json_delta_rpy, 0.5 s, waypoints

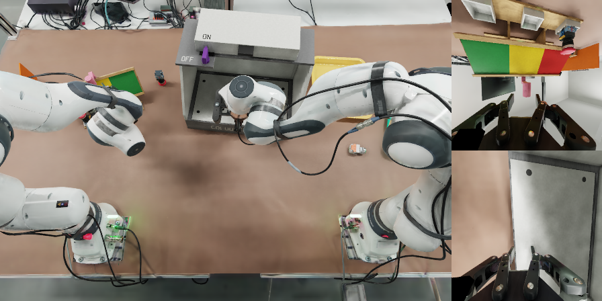R 396 -31 102, 20 -3 -98, 97 -13 21, 38. L 478 532 208, 79 59 -18, -60 80 1, 53. Camera -88 16 1042, 35 1 -94, 0 -100 -1

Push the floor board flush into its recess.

{"right": {"position": {"x": -1.9, "y": -0.4, "z": 8.9}, "rotation": {"roll": 0.0, "pitch": 0.0, "yaw": 0.1}, "grip": 0.17}, "left": {"position": {"x": 0.0, "y": -0.1, "z": 0.0}}}
